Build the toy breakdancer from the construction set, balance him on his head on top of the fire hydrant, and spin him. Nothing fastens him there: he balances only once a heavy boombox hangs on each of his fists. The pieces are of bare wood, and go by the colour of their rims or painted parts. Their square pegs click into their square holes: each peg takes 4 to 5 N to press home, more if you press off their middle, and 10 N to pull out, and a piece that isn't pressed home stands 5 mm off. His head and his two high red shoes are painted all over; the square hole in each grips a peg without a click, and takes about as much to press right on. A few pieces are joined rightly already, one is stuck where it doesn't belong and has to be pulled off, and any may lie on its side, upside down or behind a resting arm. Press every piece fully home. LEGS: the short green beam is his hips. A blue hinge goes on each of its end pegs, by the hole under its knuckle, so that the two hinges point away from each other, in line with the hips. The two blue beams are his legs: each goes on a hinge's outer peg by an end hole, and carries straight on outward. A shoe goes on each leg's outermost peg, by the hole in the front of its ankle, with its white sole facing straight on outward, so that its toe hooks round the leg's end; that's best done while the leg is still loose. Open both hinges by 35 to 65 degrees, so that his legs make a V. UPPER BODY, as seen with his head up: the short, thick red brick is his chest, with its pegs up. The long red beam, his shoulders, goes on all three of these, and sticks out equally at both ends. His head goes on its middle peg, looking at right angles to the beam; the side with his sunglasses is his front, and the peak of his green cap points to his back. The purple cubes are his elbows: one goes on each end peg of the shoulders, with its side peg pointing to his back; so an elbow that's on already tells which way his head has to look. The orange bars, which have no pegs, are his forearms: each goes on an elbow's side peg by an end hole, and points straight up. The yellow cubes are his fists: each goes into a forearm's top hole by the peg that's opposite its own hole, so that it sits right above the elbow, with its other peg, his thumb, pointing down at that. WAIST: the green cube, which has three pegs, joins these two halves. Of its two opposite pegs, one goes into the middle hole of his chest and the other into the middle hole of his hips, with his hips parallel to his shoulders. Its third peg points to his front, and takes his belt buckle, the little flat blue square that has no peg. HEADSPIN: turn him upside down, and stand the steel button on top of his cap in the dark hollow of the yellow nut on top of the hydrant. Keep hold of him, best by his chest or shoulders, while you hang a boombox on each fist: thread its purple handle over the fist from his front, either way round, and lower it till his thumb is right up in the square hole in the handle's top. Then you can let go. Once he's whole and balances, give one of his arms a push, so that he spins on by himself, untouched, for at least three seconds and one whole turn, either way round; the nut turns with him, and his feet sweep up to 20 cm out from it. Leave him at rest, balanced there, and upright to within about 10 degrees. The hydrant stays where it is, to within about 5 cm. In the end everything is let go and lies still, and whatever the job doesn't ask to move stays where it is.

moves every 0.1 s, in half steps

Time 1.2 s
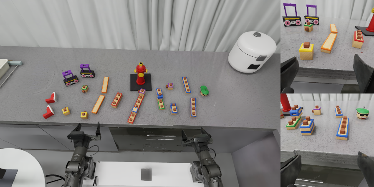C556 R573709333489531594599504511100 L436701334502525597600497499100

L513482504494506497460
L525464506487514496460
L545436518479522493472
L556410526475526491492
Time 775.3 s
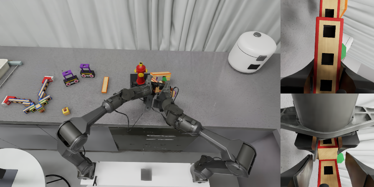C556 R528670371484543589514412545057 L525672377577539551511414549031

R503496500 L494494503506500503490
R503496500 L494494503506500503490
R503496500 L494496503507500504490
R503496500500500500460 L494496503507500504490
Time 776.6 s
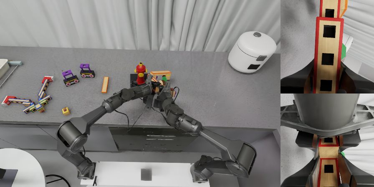C556 R528669371485544589514412546031 L525671377577538551513412546031

L493500501
L493500501
L494500503
L494500503
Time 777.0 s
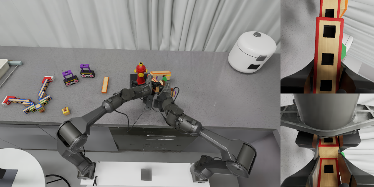C556 R529669371485543589514412545031 L525671377577538551513412546031

L494500503
L494500503
L494500503
L494500503
L493500501
L493500501
L494502503
L494502503
L494502503
L494502503
L493502501
L494502503
L494502503
L494502503
L494502503
L494502503
L494502503
R499504501499500501490 L496496499503500500490
R499508501 L499492496
R499508501 L497492497503500500525
R499508501 L497492497503500500525
R500508500 L499494496503502500521
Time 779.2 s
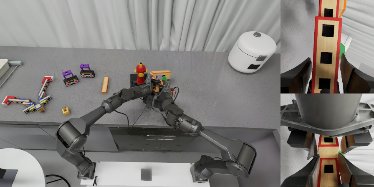C556 R528669371485543589514412545031 L525670377577537552512412546054

R500508500
R500508500
R500508500
R500508500
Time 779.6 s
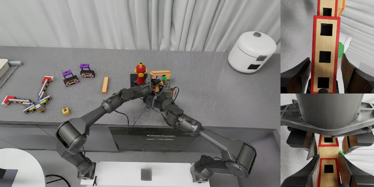C556 R528669371485543589514412545031 L525670377577537552512412545055

R500508500
R500506500 L499504499
R499506501 L499504499
R500504503 L500504500
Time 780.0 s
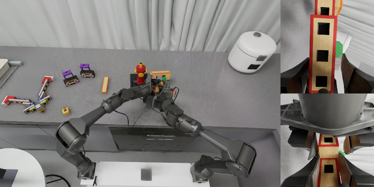C556 R528669371485543589514412545031 L525669377577537552512411544055

R500504500
hold
hold
hold
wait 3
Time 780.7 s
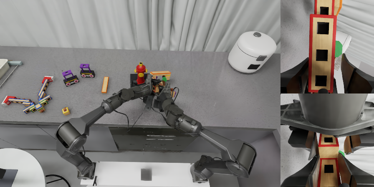C556 R528670371485543589514412545031 L525670377577537552512411545055

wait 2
L480494485
L462484472
L438482471506500509500
L423484477512502516500
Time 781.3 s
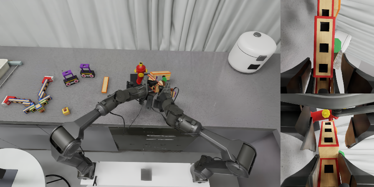C556 R528670371485543589514412545031 L518667373577538552514411543055

L426506499518504527500
L436522517521504533500
L443536527522506540500
L441540531523506541500
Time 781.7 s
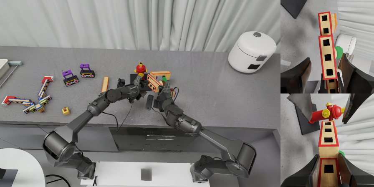C556 R528670371485543589514412545031 L507668375571545554531411533055

L440540530522508543500
L439538531522508543500
L434540530522508543500
L432538530520508544500
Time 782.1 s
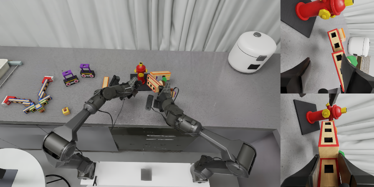C556 R528670371485543589514412545031 L497673379563554556552417521055

L430540528518508544500
L427540526516508546500
L425540525515508544500
L422540525513508546500
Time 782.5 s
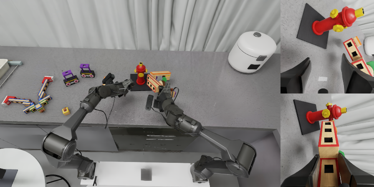C556 R528670371485543589514412545031 L486678382552563557571431512055

L419542523512508547500
L419546523509508547500
L416548523509508547500
L416550523508506548500
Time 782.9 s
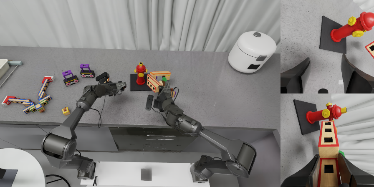C556 R528670371485543589514412545031 L474683384539571558586449505055

L415554524505506548500
L415556524503504550500
L412558524501504550500
L410560522499506551500
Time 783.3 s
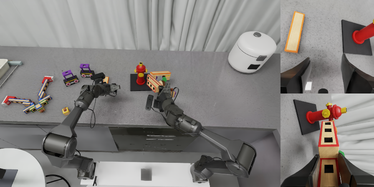C556 R528670371485543589514412545031 L461688386522578559596472501055

L419552520499506545500
L429546519498506541500
L443538516498504532500
L452534513498504527500
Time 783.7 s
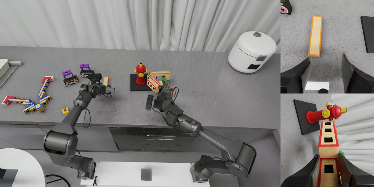C556 R528670371485543589514412545031 L451693388508581558600491499055

L463530511498504521500
L472526511498504518500
L480522511497504514500
L483520511497502511500
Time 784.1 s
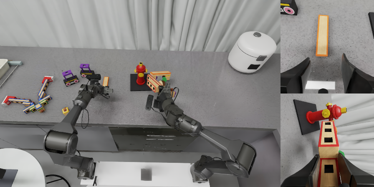C556 R528670371485543589514412545031 L448694388504582557600497498055

L487520510498502510500
L491516511500502508500
L493514510500502506500
L494514511
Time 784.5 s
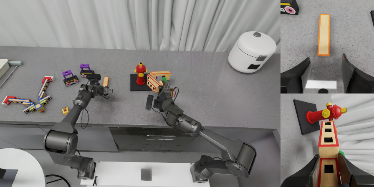C556 R528670371485543589514412545031 L447695388503582557600498497055

L494514511
L494514511
L494514511
L496514510
L496514510
L496514510
L496514510
L496514510
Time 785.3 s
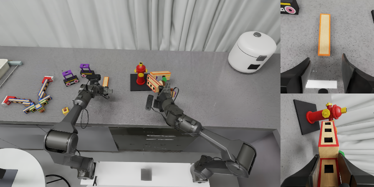C556 R528670371485543589514412545031 L447695388503582557600498497055

L496512510
L497506508
L497504506
L497502503
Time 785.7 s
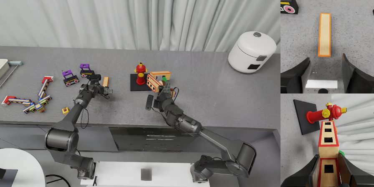C556 R528670371485543589514412545031 L447696389503582557600499497055

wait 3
L497516511497500503500
L495532518493500504500
L495544524490498504500
L497538528491498503500
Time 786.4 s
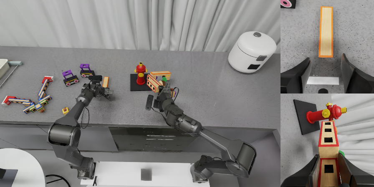C556 R528670371485543589514412545031 L446703391501585552600501497055

L497520523
L498514521497498500500
L500510520
L501510518499498499500
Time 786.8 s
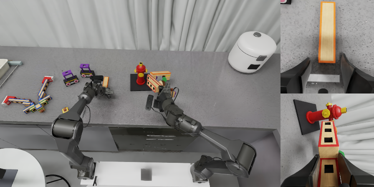C556 R528670371485543589514412545031 L446708394500587549600502497055

L501502513
L500498511
L500498511500498500500
L501500513
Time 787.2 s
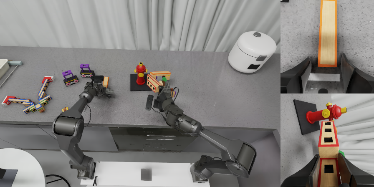C556 R528670371485543589514412545031 L446710395499588548600502497055

L501502513499498499500
L503502511
L503498509
L500496503
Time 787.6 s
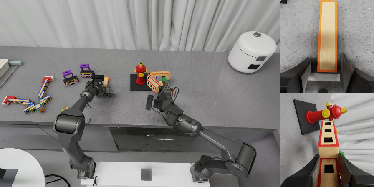C556 R528670371485543589514412545031 L446711397499588548600502497055

hold
hold
hold
hold
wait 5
